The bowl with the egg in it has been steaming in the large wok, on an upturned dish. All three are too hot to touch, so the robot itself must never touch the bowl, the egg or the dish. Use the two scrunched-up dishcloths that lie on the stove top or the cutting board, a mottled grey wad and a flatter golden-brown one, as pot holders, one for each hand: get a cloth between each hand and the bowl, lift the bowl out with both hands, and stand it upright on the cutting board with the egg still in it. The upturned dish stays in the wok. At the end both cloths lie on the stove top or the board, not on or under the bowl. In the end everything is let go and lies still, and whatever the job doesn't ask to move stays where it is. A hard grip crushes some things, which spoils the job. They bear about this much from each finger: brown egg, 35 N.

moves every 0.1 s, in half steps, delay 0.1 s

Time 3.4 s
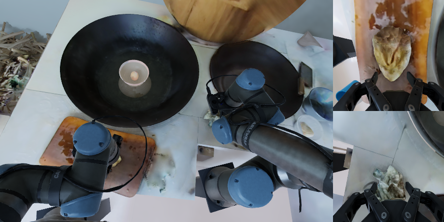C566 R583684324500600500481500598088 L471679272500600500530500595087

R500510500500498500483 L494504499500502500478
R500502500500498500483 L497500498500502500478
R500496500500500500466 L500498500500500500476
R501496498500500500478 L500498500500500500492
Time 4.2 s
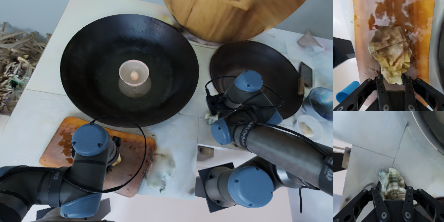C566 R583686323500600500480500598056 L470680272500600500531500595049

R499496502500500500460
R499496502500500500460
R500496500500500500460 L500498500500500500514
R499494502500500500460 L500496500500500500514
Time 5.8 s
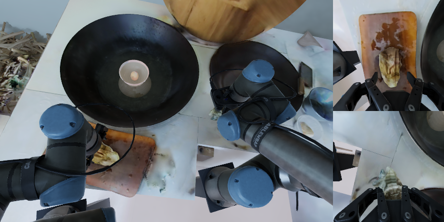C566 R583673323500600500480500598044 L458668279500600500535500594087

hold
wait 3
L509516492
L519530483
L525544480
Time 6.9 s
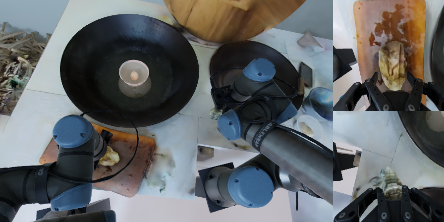C566 R583672324500600500480500598044 L461676276500600500535500594087

L501518498
L500506500500502500478
L500500500500502500478
L500498500500502500474
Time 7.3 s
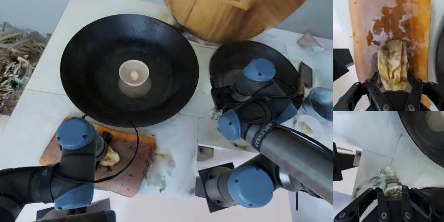C566 R583672324500600500480500598044 L461680276500600500536500593077

L501498498500500500491
L502496501500500500483
L500494500500500500488
L500494500500500500489
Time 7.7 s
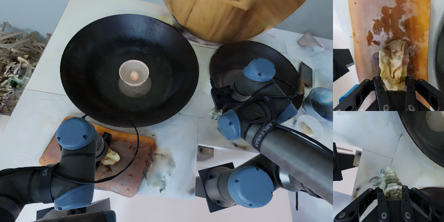C566 R583672324500600500480500598044 L461680276500600500536500593054

L500496500
L500496500500500500518
L500494500500500500518
L500488500500500500532
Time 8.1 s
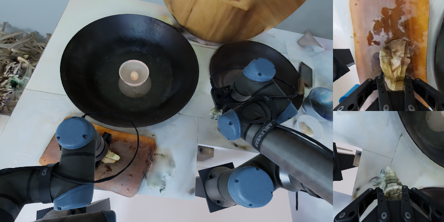C566 R583672324500600500480500598044 L461679276500600500536500593056

L499482502500500500519
L494468503500500500520
L488458505500500500507
L470458513500500500505
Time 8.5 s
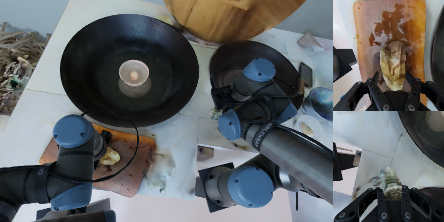C566 R583672324500600500480500598044 L460675276500600500536500593084

L456468521
L447478525
L448482523
L467490513
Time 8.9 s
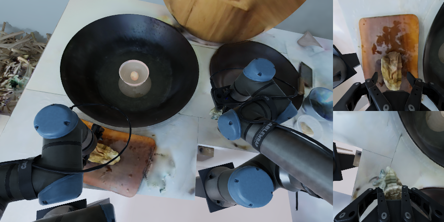C566 R583672324500600500480500598044 L453670279500600500536500593087

L485496505
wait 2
L501500498
L505502496
L506506494
L506508494
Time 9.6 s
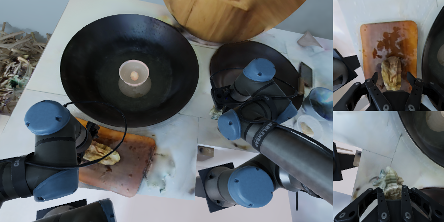C566 R583672324500600500480500598044 L450669280500600500536500593087

L501522498
L501534498
L501548498
L501550498
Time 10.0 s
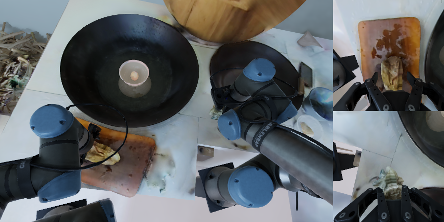C566 R583672324500600500480500598044 L451673280500600500536500593087

L500540500
L500526500
L500508500500500500460
L499502497500500500460
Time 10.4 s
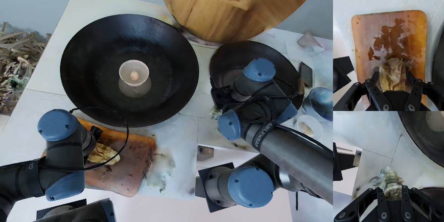C566 R583672324500600500480500598044 L451679280500600500536500593087

L499498497500500500460
L501498498500500500460
L502496497500500500460
L500496500500500500460
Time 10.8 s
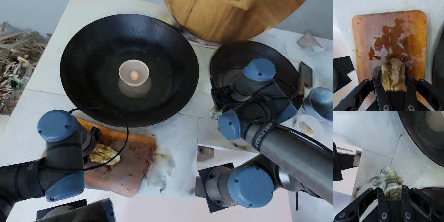C566 R583672324500600500480500598044 L450679280500600500536500593062

L499494497500500500460
L500496500
L500494500
L500492500
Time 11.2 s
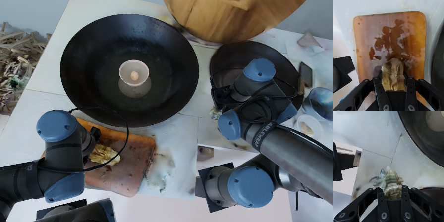C566 R583672324500600500480500598044 L451678280500600500536500593061

L500488500
L500488500
L500488500498500499460
L501488498498500499460
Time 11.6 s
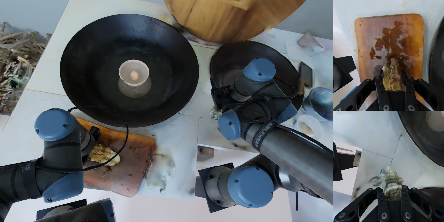C566 R583672324500600500480500598044 L450676280500600500536500593055

L501480498498500499460
L501474498500500500460
L500464500500500500460
L500460500500500500461
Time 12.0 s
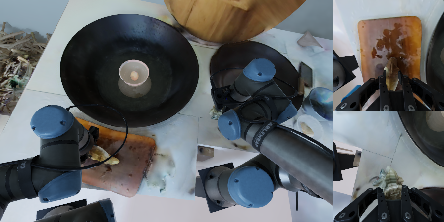C566 R583672324500600500480500598044 L451673280500600499536500593039

L499462502500500500463
L500470500500500500463
L500484500500500500463
L500492500
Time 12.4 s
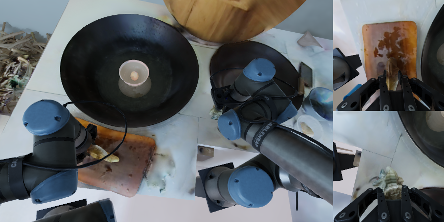C566 R583672324500600500480500598044 L451666279500600499536501593037

hold
hold
hold
hold
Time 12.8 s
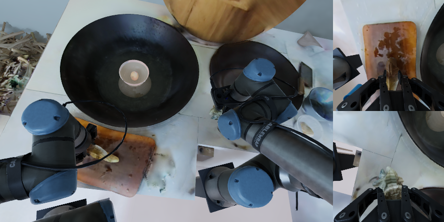C566 R583672324500600500480500598044 L451666279500600499536501593037

hold
hold
hold
hold
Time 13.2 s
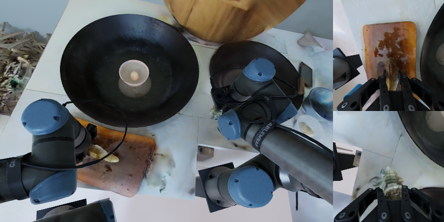C566 R583672324500600500480500598044 L451666280500600499536501593037

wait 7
L500512500
L500524500
L500536500
L501540494
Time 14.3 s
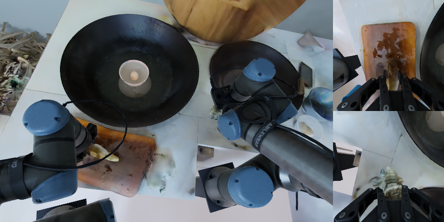C566 R583672324500600500480500598044 L450667281500600501536499593036

L502544488
L501550489
L500516500500500500521
L501514498500500500522
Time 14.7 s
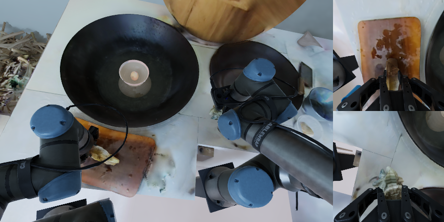C566 R583672324500600500480500598044 L450673280500600500536500593036

L501514498500500500521
L501516498500500500514
L501520498
L501526498
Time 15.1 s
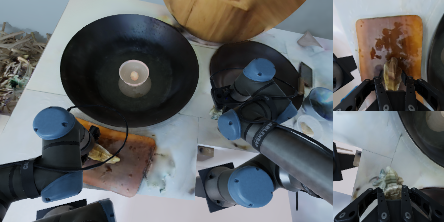C566 R583672324500600500480500598044 L450675280500600500536500593058

L501524498
L501520498
L501510498500500500460
L501504498500500500460
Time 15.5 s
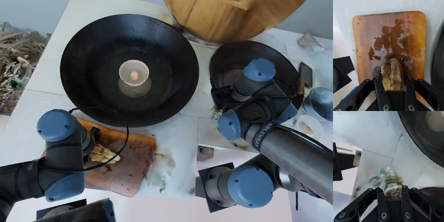C566 R583672324500600500480500598044 L451679280500600500536500593057

L499500497500500500460
L499500497
L501500498
L502500497
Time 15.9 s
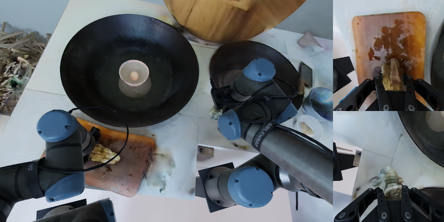C566 R583672324500600500480500598044 L450679280500600501536500593056

L502496497
L501492498498500499460
L501480498498500499460
L501470498498500499460
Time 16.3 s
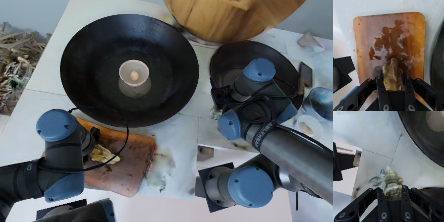C566 R583672324500600500480500598044 L450678280500600500536500593048

L501456498500500500460
L500450500500500500461
L500454500502500501461
L500462500500500500461
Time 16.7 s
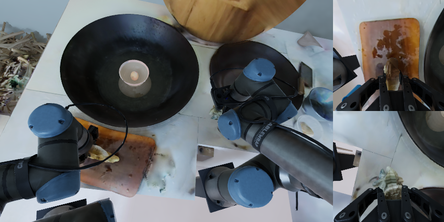C566 R583672324500600500480500598044 L451670280500600500536500593038

L500480500
L500490500
hold
hold
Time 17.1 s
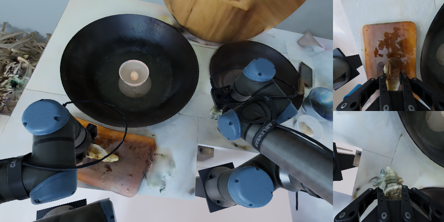C566 R583672324500600500480500598044 L450666280500600500536500593038

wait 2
R492494507500504500490 L499494518501522498490
R482488515500508500490 L498486536500542500490
R470482524500510500490 L498482559500564500490
R465480529500512500490 L498484564500570500490
R454482536500512500490 L497492581500582500490
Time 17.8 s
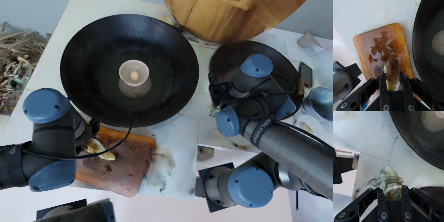C566 R579670326500600500485500599044 L450664286500600500560500580038

R448484542500514500490 L497496593500586500490
R436486551499514502490 L498502616500592500490
R429486556499516502490 L497502630500594500490
R420486563500516500490 L495504645500600500490
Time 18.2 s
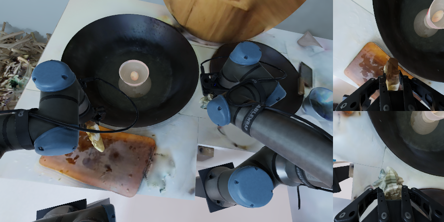C566 R569667334500600500494500600044 L450663305500600500593500536038

R418488566500518500490 L495504649500602500490
R421490565500518500490 L496504648500604500490
R423494562500518500490 L496504643500604500490
R429496556500516500490 L497506630500604500490
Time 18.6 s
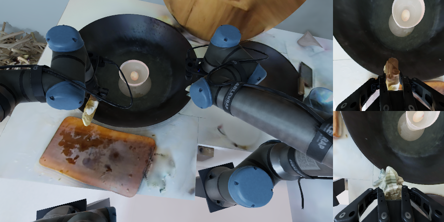C566 R557665345500600500504500600044 L449663328500600500598500480038

R432500554500516500490 L496510620500604500490
R437512549500516500490 L497520614501600498490
R437524549500516500490 L497528614499598497490
R439538550500516500490 L499540615500592493490
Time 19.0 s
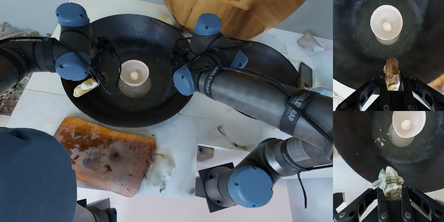C566 R543666356500600500515500599044 L448666354501600500559500419038

R438544552500514500490 L497546614500588493490
R440552549500512500490 L497554609501578491490
R441556547500512500490 L497558606501574491490
R445558544500512500490 L499560598501562489490
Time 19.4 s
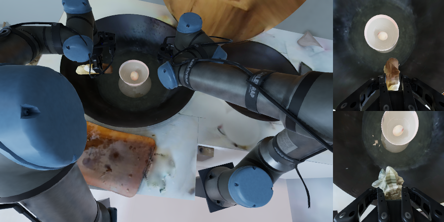C566 R532674365500600500524500597043 L448674375505600499509498400038

R446558543500510500490 L499560594501556489490
R454552536500506500490 L498554580501542491490
R459548532500506500490 L498550572501536491490
R470536524 L499538555500518493490
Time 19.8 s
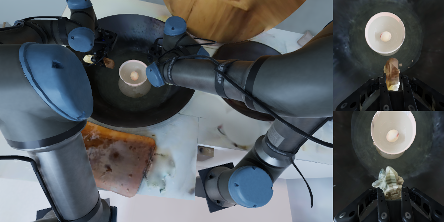C566 R522684372500600500529500596043 L448684391511599497475500403038

R475530520 L498530543499508495490
R488514509 L500516521
R494506506 L499508509
hold
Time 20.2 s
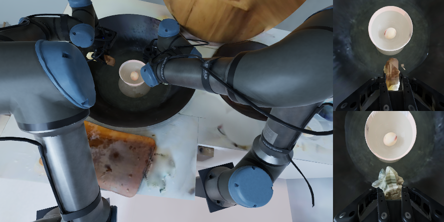C566 R519689375500600500530500595043 L447688398513599496470500405038

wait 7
R499520502 L505518499
R498542503 L511534497
R496562507 L519550495
R499566506 L520554493
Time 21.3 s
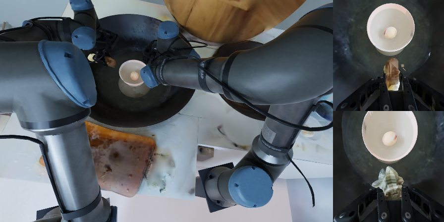C566 R518693376500600500530500595043 L448692398513599496469500405038

R497558505 L520550493
R493548505 L519542495
R488534505 L519530495
R481526505 L517526494
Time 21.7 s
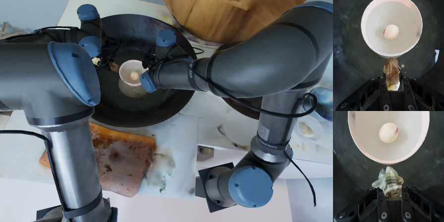C566 R517703377500600500530500595043 L452701397513599496469500405038

R481512505 L516514493
R481506505 L516508493
R486502504 L515502495
R487502502 L514500496
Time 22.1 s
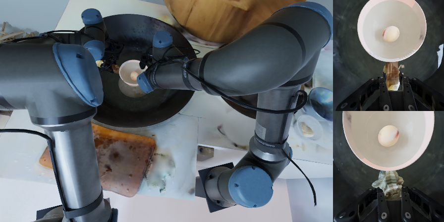C566 R514705378500600500530500595043 L455703396513599495469500405038

R493502500 L508498498
R496500500 L504498498
hold
hold
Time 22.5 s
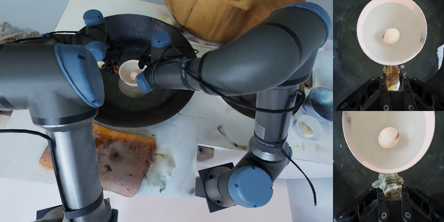C566 R513705379500600500530500595043 L456704395513599495470499405038

L501496503
L501496503
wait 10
R497500501 L501500498
hold
R496500502 L501500498
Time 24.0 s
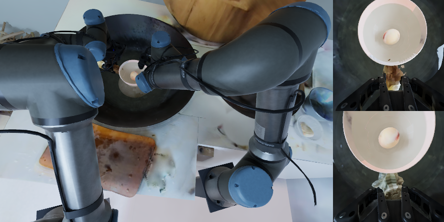C566 R513705378500600500530500595043 L456703396513599496470500405038

R496498502 L504500498
R496494502 L504494498
R497490501 L502488497
R497484501 L501486498
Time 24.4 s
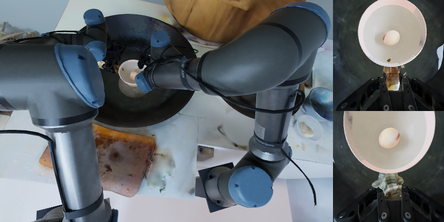C566 R513705378500600500530500595043 L457703395513599496470500405038

R497482501 L500486500
R499488502 L500492500
R499494502 L500494500
hold
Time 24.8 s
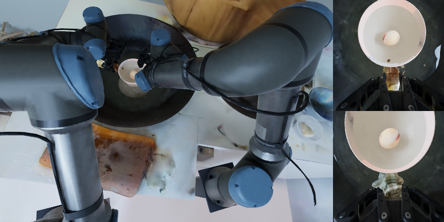C566 R512703378500600500530500595043 L457700395513599495470500405038

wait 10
R497482494 L497482494
R494464487 L495464485
R490446478 L491444479
R490442473 L491440476
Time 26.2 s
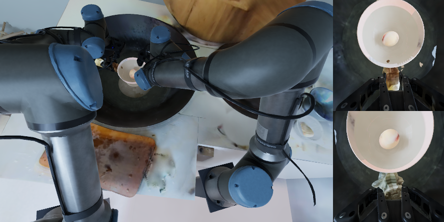C566 R512698378500600500530500595043 L456696394513599495470500405038

R488438468 L488436472
R487436467 L486436469
R484438459 L482436462
R481440452 L479438456
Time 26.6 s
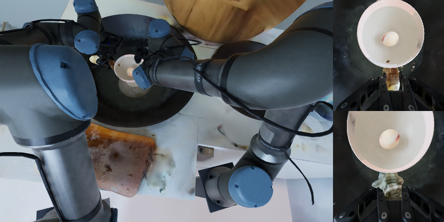C566 R510688373500600500530500595043 L454686389513599495469500405038

R475440435 L475438439
R469438425 L468434427
R464438410 L463434412
R461440404 L460436405
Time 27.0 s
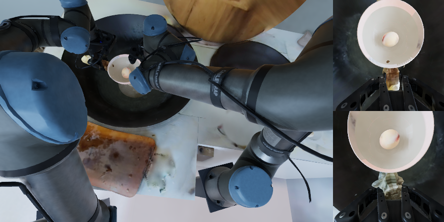C566 R505677363500600500530500595043 L450675379513599495470500405038

R458448396 L456448399
R458456393 L456456396
R458476393 L457474395
R458490396 L457486397
